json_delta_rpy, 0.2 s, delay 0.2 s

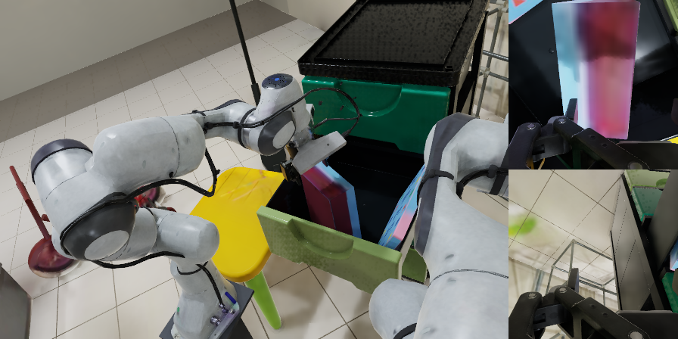R 345 -361 862, 45 1 -89, 1 100 1, 88. L 351 85 749, 18 -3 -98, -80 58 -17, 88. Camera -303 -283 1457, 57 50 -65, 47 -85 -24

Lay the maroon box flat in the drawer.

{"left": {"position": {"x": 0.2, "y": 0.1, "z": 0.5}}}
